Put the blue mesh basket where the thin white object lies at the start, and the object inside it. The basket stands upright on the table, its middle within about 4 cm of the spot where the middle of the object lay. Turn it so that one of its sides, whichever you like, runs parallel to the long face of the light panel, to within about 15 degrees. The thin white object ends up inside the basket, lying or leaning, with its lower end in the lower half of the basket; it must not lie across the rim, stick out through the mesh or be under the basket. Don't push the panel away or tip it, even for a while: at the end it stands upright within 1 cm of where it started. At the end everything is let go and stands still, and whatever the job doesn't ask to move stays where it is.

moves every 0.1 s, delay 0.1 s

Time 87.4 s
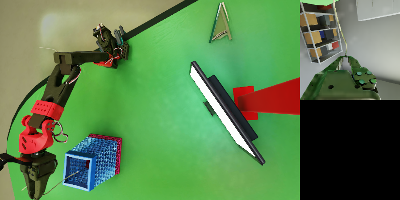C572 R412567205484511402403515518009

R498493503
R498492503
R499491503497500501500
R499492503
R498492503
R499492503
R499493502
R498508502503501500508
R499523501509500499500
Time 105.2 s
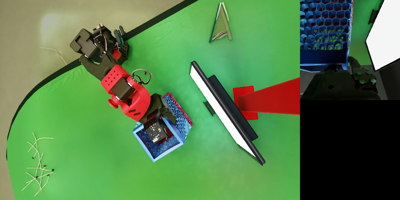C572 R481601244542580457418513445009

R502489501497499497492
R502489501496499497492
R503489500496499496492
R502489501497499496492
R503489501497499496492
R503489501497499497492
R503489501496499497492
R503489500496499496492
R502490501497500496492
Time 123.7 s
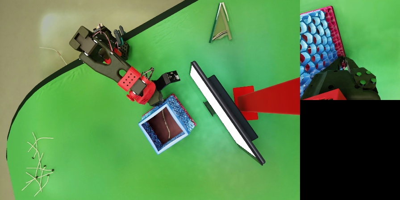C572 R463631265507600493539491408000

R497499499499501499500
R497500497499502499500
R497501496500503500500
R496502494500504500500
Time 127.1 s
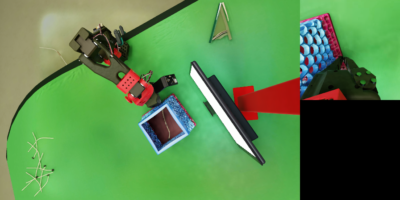C572 R462632263506600494535492407000

R507498501499497499500
R508498502499496499500
R508498502499496499500
R508498503499496499500
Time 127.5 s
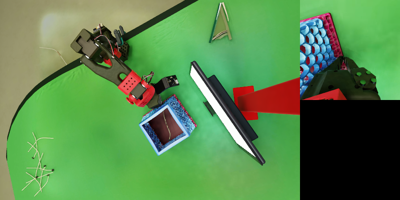C572 R463633263506600494536492407000

R508498504499495499500
R508498504499495499500
R506498503500497499500
R504498501
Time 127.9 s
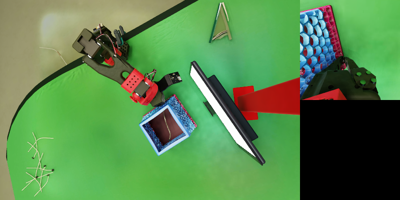C572 R465632264507600494540492409000

R503498500
R503498500
R502498501
R503498500
R503498500
R503498501
R502498501
R503498500
R502498501
R503498501
R503498500
R503498500
R502498500
R502498501
R503498501
R503498500
R503498500
R502498500
R503498500
R502498500
R503498500
R503498500
R503498501
R495493505498500498507
R488488508497501497507
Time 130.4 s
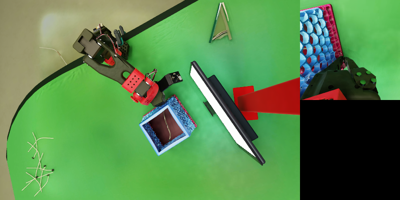C572 R464632265506600495540493409000

R485475505494503494515
R484465501491506491513
R484457498489507489520
R484455496489509489514
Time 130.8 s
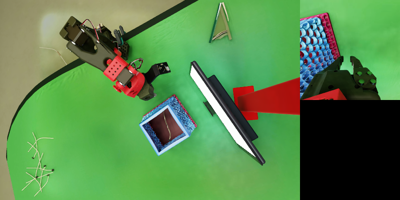C572 R459620267515598486535481408018

R491472496492505493509
R498489497496502496500
R500497499
R500498499
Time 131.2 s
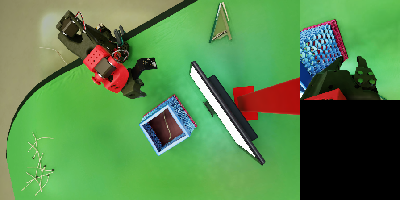C572 R456614266519596479529474408027

R500498499
R500498499
R500498499
R500498499
R500498499
R500498499
R500498499
R500498499
R501497499
R500497499
R500498499
R500498499
R500498499
R501497499
R501498499
R500498499
R500498499
hold
hold
R500498499
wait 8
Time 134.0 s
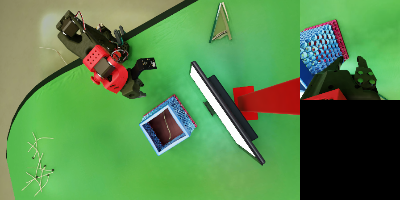C572 R456614266519596479529474408027

hold
hold
hold
hold
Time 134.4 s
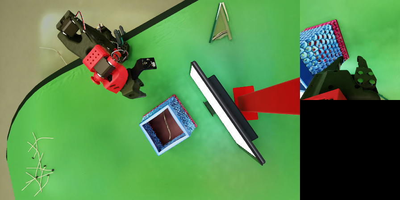C572 R456614266519596479529474408027

done
